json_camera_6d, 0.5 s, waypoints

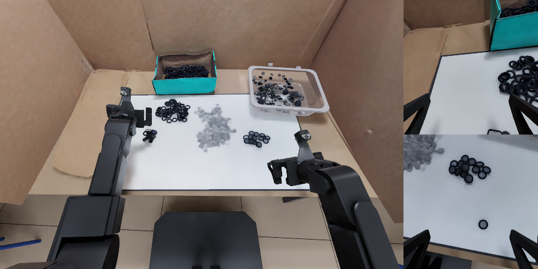R 260 89 508, -10 -5 99, 98 -16 9, 99. L -260 -96 629, -12 -47 87, 98 6 17, 99. Base. Camera 605, 0 -50 -87
{"right": {"position": [0.260, 0.089, 0.508], "rotation": [-0.150, -0.987, -0.065, 0.983, -0.156, 0.093], "gripper": 0.099}, "left": {"position": [-0.260, -0.096, 0.629], "rotation": [0.132, -0.878, -0.460, 0.983, 0.058, 0.172], "gripper": 0.099}, "base": [0.000, 0.000, 0.000]}

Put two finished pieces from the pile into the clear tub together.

{"right": {"position": [0.260, 0.089, 0.509], "rotation": [-0.150, -0.987, -0.064, 0.983, -0.156, 0.093], "gripper": 0.099}, "left": {"position": [-0.260, -0.096, 0.629], "rotation": [0.132, -0.878, -0.459, 0.983, 0.058, 0.172], "gripper": 0.100}, "base": [0.024, 0.007, 0.000]}
